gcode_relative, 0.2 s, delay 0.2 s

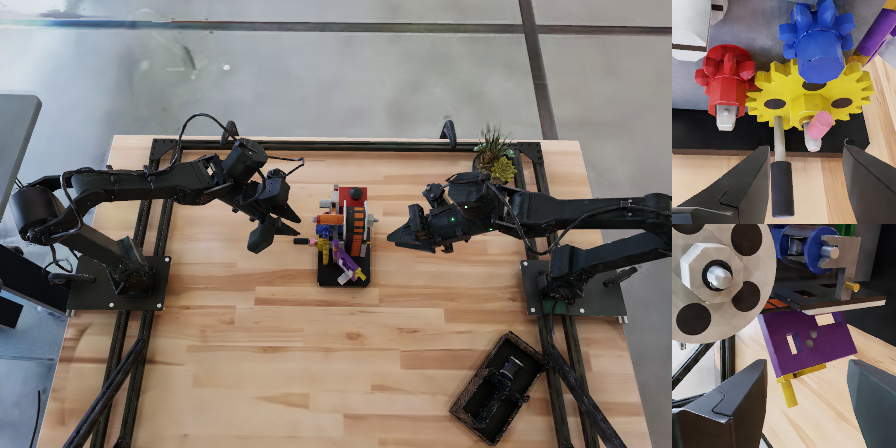R 45 -99 179, -5 85 -53, 8 -52 -85, 33. L 101 108 121, -19 -75 -63, -98 7 21, 29. Camera -300 14 1030, 41 1 -91, 1 -100 0

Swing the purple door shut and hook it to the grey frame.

T1 G91 G1 X-5.1 Y3.3 Z-1.9 A-3.1 B-3.2 C-0.2 S33.6
T2 G91 G1 X-2.3 Y8.4 Z-8.0 A-2.4 B-3.0 C1.2 S29.8
